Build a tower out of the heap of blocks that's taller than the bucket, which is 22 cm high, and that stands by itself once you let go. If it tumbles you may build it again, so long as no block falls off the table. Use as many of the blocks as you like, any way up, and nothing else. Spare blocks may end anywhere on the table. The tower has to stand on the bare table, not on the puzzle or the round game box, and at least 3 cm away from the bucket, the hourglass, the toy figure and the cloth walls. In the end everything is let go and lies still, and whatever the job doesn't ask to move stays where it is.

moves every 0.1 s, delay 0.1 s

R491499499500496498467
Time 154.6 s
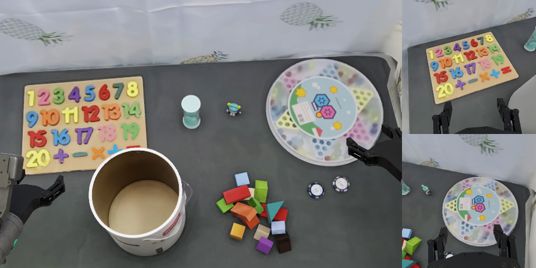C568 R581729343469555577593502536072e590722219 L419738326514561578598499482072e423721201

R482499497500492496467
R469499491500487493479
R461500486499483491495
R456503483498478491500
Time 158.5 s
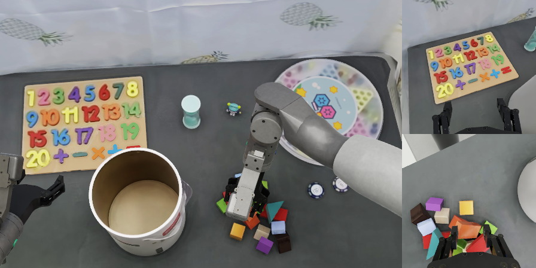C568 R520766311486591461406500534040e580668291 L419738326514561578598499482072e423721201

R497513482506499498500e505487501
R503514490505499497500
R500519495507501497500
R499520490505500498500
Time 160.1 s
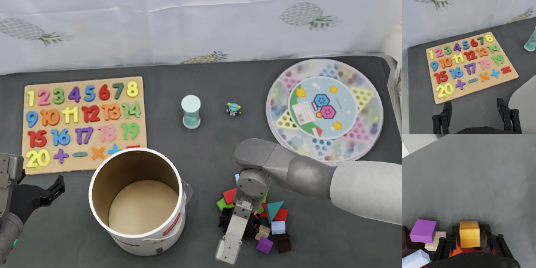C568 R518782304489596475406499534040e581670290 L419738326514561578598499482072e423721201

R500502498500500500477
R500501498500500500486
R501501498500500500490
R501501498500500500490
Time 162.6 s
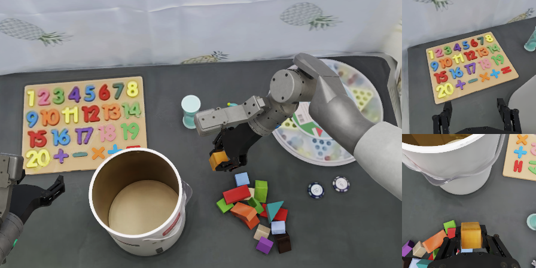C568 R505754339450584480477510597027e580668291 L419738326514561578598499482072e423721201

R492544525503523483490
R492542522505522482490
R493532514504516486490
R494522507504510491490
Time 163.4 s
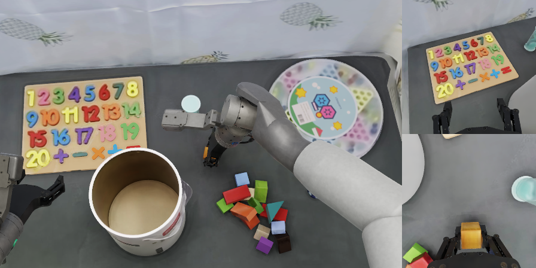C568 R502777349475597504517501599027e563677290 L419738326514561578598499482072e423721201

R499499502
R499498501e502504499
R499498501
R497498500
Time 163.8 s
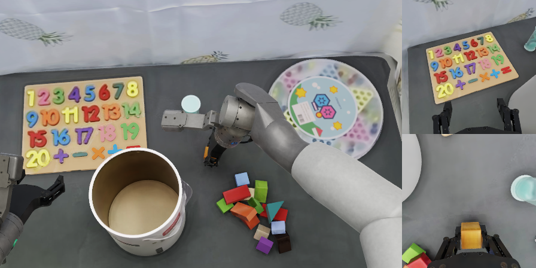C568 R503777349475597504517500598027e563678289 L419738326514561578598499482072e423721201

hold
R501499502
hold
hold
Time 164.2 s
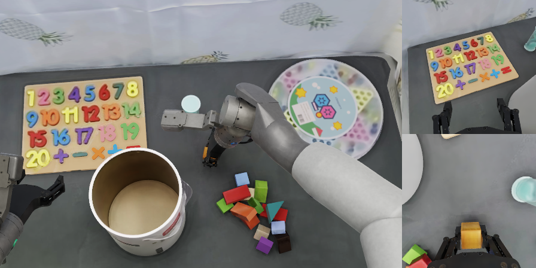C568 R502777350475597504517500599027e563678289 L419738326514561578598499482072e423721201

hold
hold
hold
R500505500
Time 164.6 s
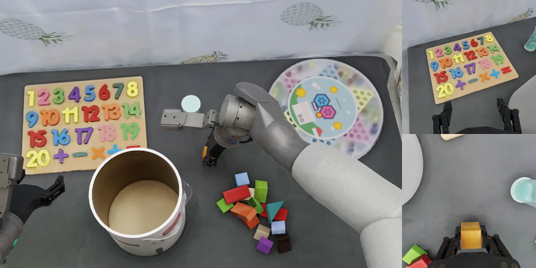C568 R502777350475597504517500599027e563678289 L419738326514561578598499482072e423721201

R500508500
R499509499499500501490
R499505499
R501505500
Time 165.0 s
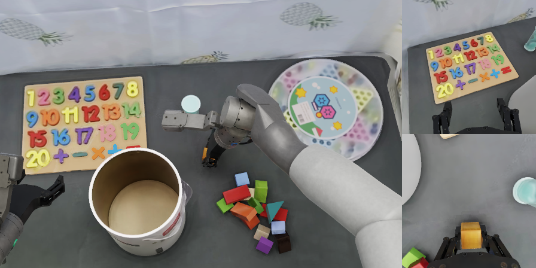C568 R503779350474596504518501598027e561680289 L419738326514561578598499482072e423721201

R500506500
R500506499
R499504499
R499503500
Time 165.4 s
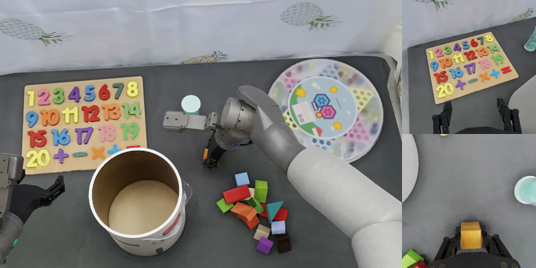C568 R503781350474596504518501598027e560681288 L419738326514561578598499482072e423721201

R499503500500500500504
R500503499
R500502499500499499514
hold
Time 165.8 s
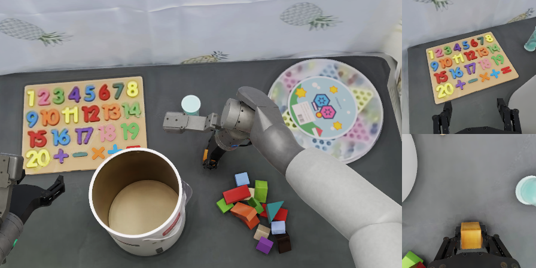C568 R503782350474597503518501598030e559681288 L419738326514561578598499482072e423721201

R499500500500500500513
R499500500500500500505
hold
hold
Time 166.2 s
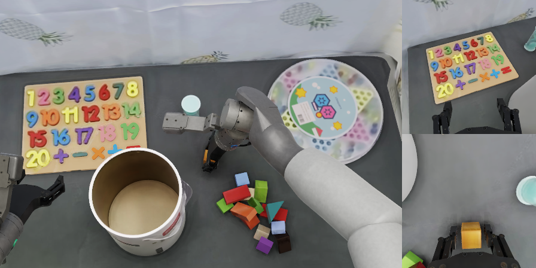C568 R503782350475597503518501598043e559681288 L419738326514561578598499482072e423721201

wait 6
R502494500500500500506
R503489500500500500506
R504483502
R504480502
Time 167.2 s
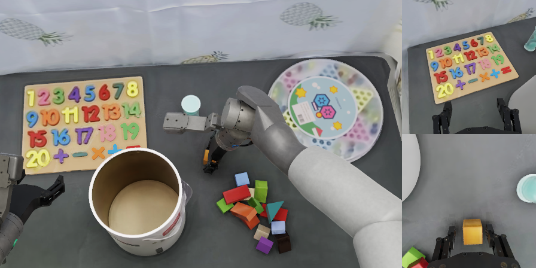C568 R504779349475597503517502598048e563679289 L419738326514561578598499482072e423721201

R504479501501502502500
R505478501500505503500
R507481492497514506500
R509484485496522510500
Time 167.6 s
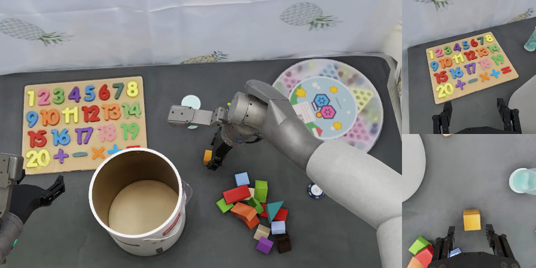C568 R506772348472596504524503597048e572677289 L419738326514561578598499482072e423721201

R510490479495524512500
R509493477495524512500
R508494475495524512500e541537464
R509495475494524512500e535539459
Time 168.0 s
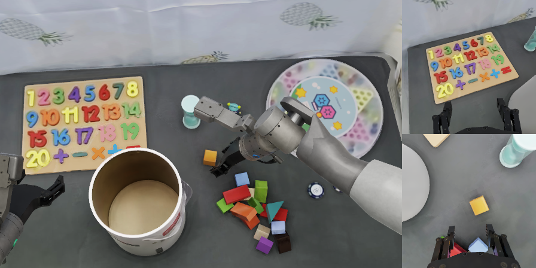C568 R511768340459590511559517579048e593686279 L419738326514561578598499482072e423721201

R509496475494525513495
R510497476494525512495
R511498475494525512494
R511498476495525511500
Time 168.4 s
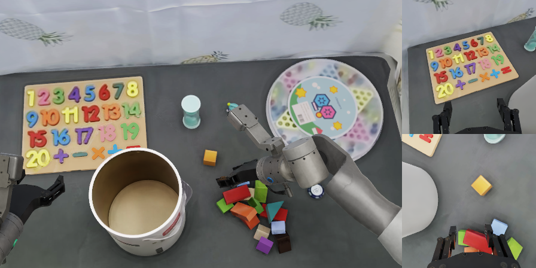C568 R514766331449583521579536550043e605699262 L419738326514561578598499482072e423721201

R512498476495525511495e522510459
R510498475494524511500e521506460
R513499475494524510495
R511498475495524511500
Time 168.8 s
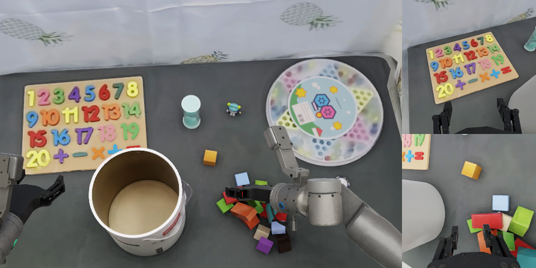C568 R519764322446577534584552515038e613704245 L419738326514561578598499482072e423721201

R512499475495525511495
R511499474494525511500
R510500474494524511500
R510500474494524511500
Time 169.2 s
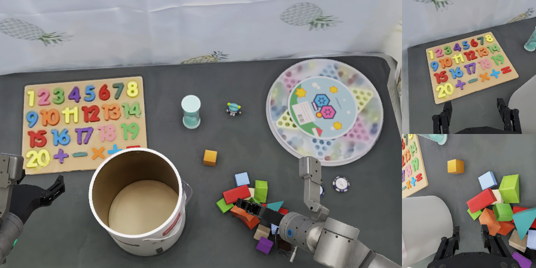C568 R523763314450571549573565480033e617705229 L419738326514561578598499482072e423721201

R510501474494524511494
R510501474494524511494e492505456
R506502478495518509500e490505463
R504503484496514507500
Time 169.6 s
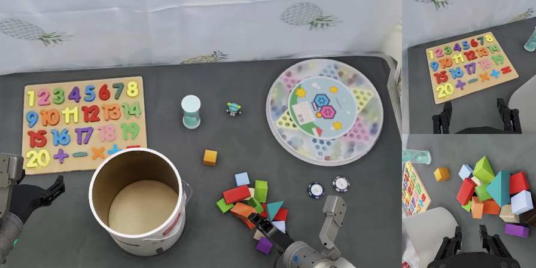C568 R527764306457569558554571456028e616706216 L419738326514561578598499482072e423721201

R502504493498509504500
R499505498499506503500
R500503500499503501500
hold
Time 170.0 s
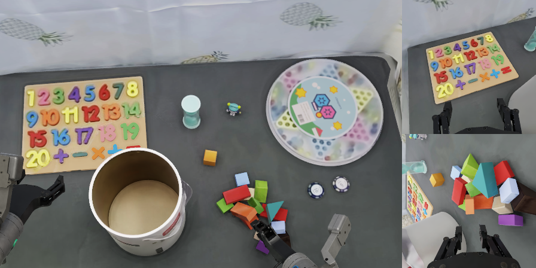C568 R528765303460569561544573447027e614708210 L419738326514561578598499482072e423721201

hold
hold
hold
R498503505
R496507510
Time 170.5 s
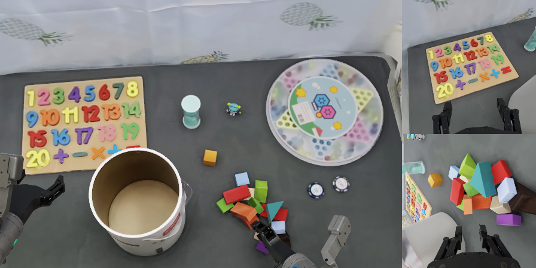C568 R528766304460569561544572447027e613709210 L419738326514561578598499482072e423721201

R494512514500500498500
R493513514
R493511512
R496508508
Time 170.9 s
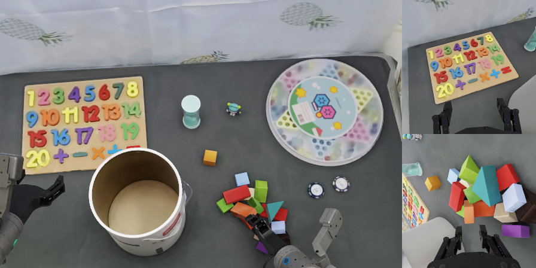C568 R525771308462570561545571446027e609712213 L419738326514561578598499482072e423721201

R497506507
R497506507
R497505506
R497504505
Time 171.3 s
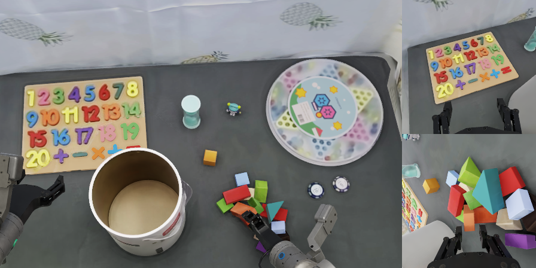C568 R524773311462570561545571446027e607714215 L419738326514561578598499482072e423721201

R498502504
R498503504
R497504504
R498504504
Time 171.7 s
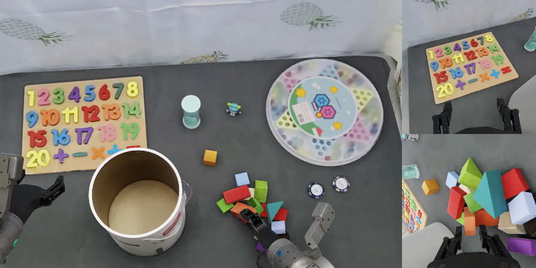C568 R523775312462570561545571446027e605715216 L419738326514561578598499482072e423721201

R498502503
R499501502500499499480
R499500501500499499480
R500500501500500500488
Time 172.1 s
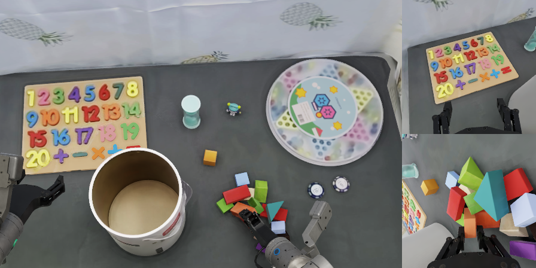C568 R523775312462570560546571447015e605716217 L419738326514561578598499482072e423721201

R501500501500500500492
R501500501500500500493
R500500500500500500493
hold
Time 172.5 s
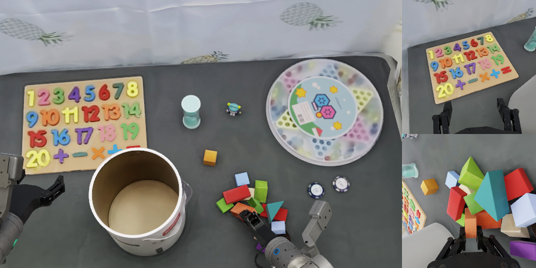C568 R523775312462570560546571447015e605715217 L419738326514561578598499482072e423721201

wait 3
R500494501
R500488501
R500482501501499500490
R500480501501498499490
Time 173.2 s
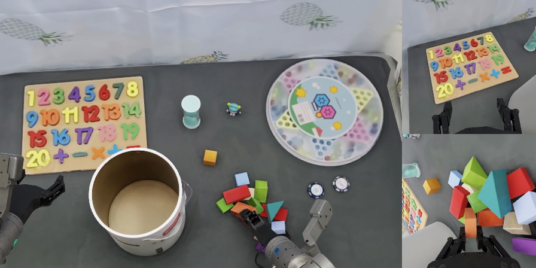C568 R523773312461570560546571447016e606715218 L419738326514561578598499482072e423721201

R499480504503488495490
R497480507505479491490
R499484513506476489490
R496487515506475489490
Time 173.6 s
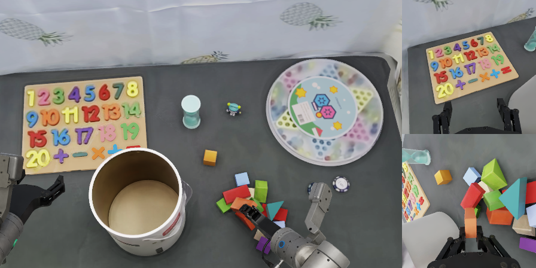C568 R522766314455571554562568462016e610712224 L419738326514561578598499482072e423721201

R498492518506475488490e505493532
R497493519505475489490e500494532
R497494520505475489490
R497494521506475489490
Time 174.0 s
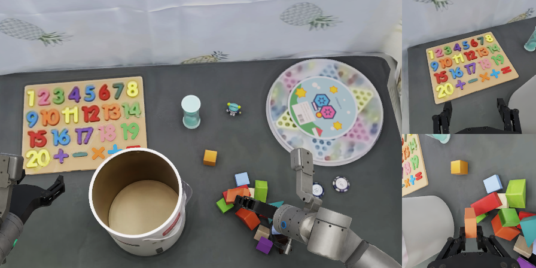C568 R519762320448576539582557499016e612708239 L419738326514561578598499482072e423721201

R497496520506476489490
R496497520506476489490
R495497520506475489490
R495497520506475489490
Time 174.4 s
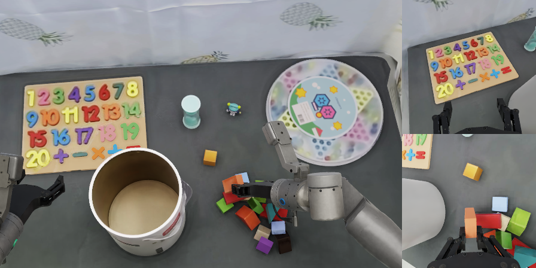C568 R518762327448582526584541536016e609703254 L419738326514561578598499482072e423721201

R495497520505475489490
R494498519505475489490
R495498520506475488490
R496499519506475488490e486456545
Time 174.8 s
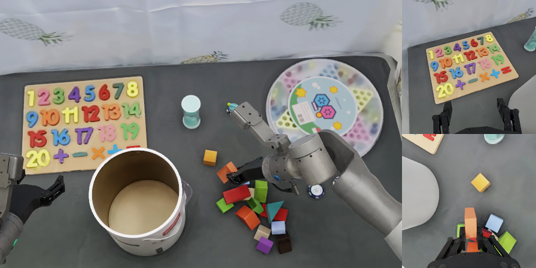C568 R515762334454588514569525568016e602693270 L419738326514561578598499482072e423721201

R497499519506475488490e482453543
R500500521506475487490
R497500520506475488490
R497500521506475488490
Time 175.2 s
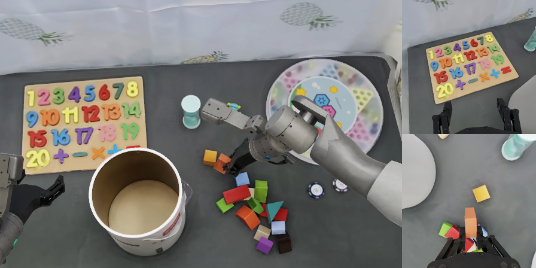C568 R513763341465593506541509591016e593678284 L419738326514561578598499482072e423721201

R499500516505481490490
R500500513504486493490
R500501508502491495490
R499500507501494496490
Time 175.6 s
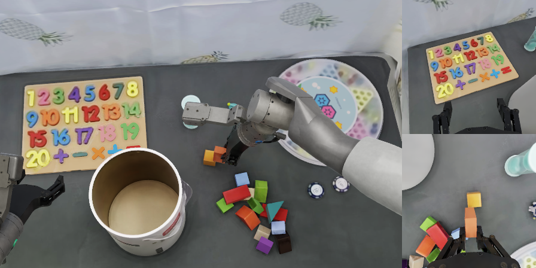C568 R512763346474596505520501598016e583670290 L419738326514561578598499482072e423721201

R499500504501497499490
hold
hold
R499501498
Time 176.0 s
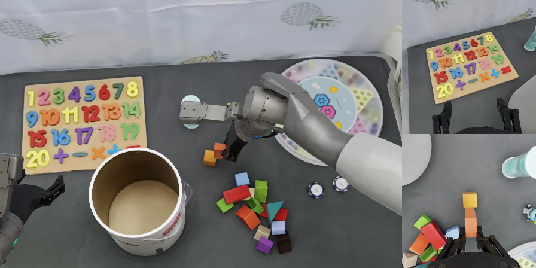C568 R512763347475597505518500598016e581669290 L419738326514561578598499482072e423721201

R499501499
hold
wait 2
R494501502
R489501505499500500490
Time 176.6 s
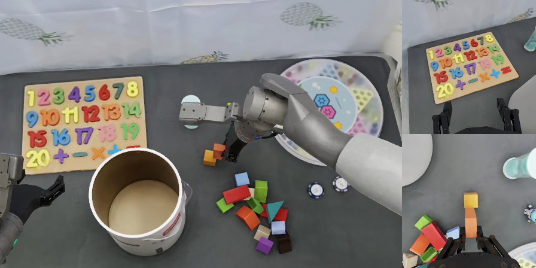C568 R512763348475597505518500598016e580670291 L419738326514561578598499482072e423721201

R487501504
R493501504
R496504502
R497506501
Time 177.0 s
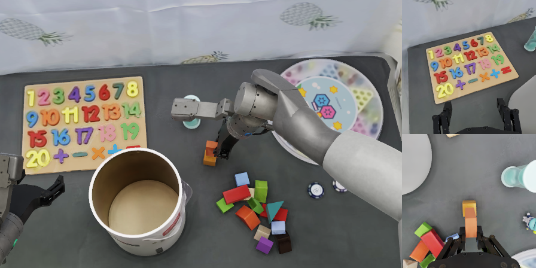C568 R508763349474596504518501598016e575670291 L419738326514561578598499482072e423721201

R497507500
R499505500
R499505500
R500505500
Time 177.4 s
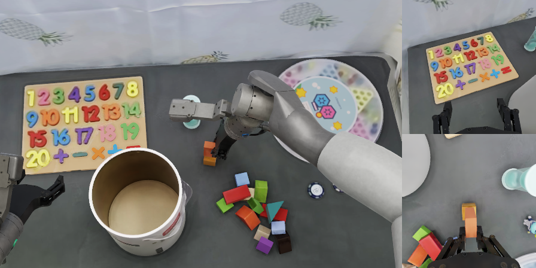C568 R507765350474596504518501598016e573671291 L419738326514561578598499482072e423721201

R500505499499500500504
R500504499
R500503499500500500514
R500502499
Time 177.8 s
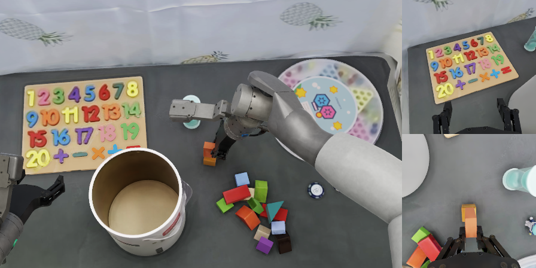C568 R507767349474596504518501598019e573672291 L419738326514561578598499482072e423721201

R500501499500499500513
R500500500500499500505
hold
hold
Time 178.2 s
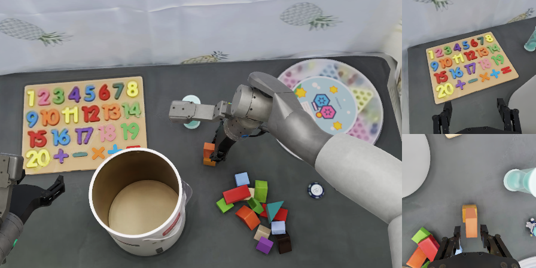C568 R507767349473596503517501598031e573672291 L419738326514561578598499482072e423721201

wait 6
R502493500500500500506
R504485499500500500506
R508473499
R509464499
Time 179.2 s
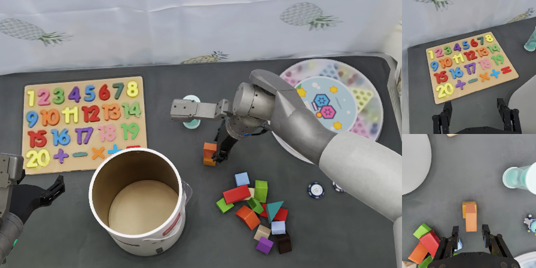C568 R509762348474597503517502599037e576669291 L419738326514561578598499482072e423721201

R508459501
R506459500
R503469500
R502479501
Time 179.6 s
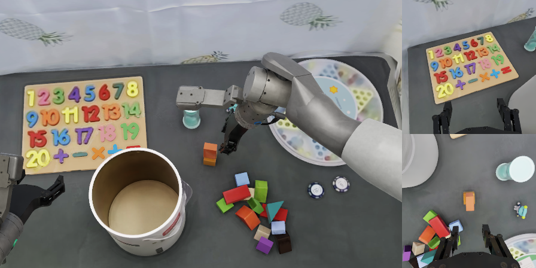C568 R512747349474597503517501599037e582662291 L419738326514561578598499482072e423721201

R501490500
R500496500
hold
hold
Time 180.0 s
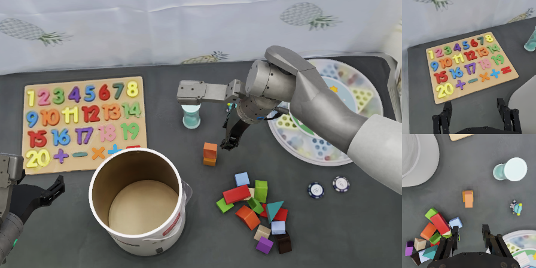C568 R512744349474596503517501599037e583660291 L419738326514561578598499482072e423721201

hold
R501500501e500500500
R504501505502500498500e500500500
R509502511505499496500e500500500
R512503517508498495500e501500500
R516504523511498494500e501500500
R520503527513497492500e501500500
